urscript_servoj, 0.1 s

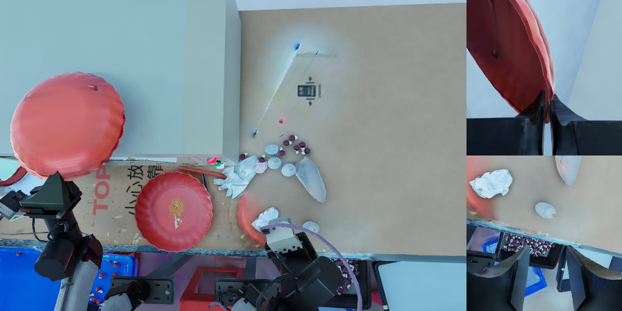R joints -42 58 69 -71 -17 -62, 176 -304 236, 55 -10 -83, 31 -89 32, 43. L joints 18 73 32 81 15 -102, 345 200 417, 79 -2 62, -62 2 79, 5. Camera 299 -209 987, 13 9 -99, 0 -100 -9
servoj([-0.7361, 1.0176, 1.2058, -1.2348, -0.2969, -1.0816]) # right
rq_move(130) # right
servoj([0.3070, 1.2724, 0.5558, 1.4082, 0.2585, -1.7828]) # left
rq_move(241) # left

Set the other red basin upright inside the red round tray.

rq_move(127) # right
servoj([0.3022, 1.2297, 0.5493, 1.3496, 0.2525, -1.7194]) # left
rq_move(255) # left
